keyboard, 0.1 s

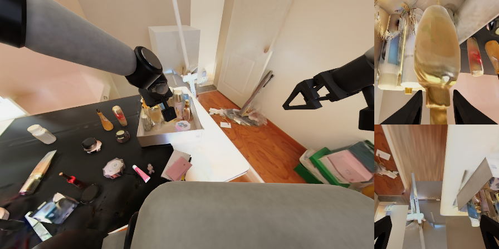R 315 195 282, -18 89 42, -92 0 -40, 89. L -139 288 411, -40 79 46, -77 -2 -64, 31. Base. Camera 508, 0 71 70, 100 -1 0

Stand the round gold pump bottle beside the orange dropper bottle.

L> a15 r4 s4 x5
